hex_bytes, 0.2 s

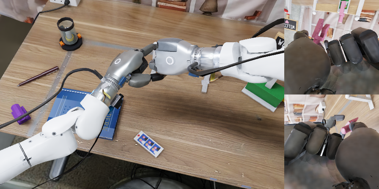R 63 640 496, -4 70 71, 97 20 -14, 14, tips -40 -153 232, -38 -173 231, -11 -138 135, 9 -142 131, 21 -151 119. L 58 655 501, 83 50 25, -14 -26 96, 51, tips -59 141 231, -57 201 230, -18 148 133, 0 151 127, 13 162 117. Camera 903, 0 86 52, 100 0 0

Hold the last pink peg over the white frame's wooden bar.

7F8802801800800800FFF8008008008008008008008008008008008008008008008017FF7F08008008006E7800800800800800800800800800800800800800800800
